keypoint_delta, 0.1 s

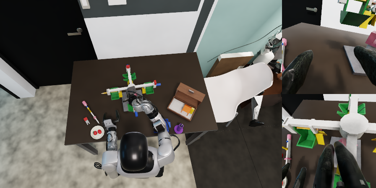R -72 983 495, -37 60 71, 89 1 46, 0. L -198 1094 408, -16 8 98, 96 -22 17, 71. Camera 1198, 1 89 45, 100 -1 0

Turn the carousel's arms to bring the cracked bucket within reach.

R515501497508502502508501501 L500500500
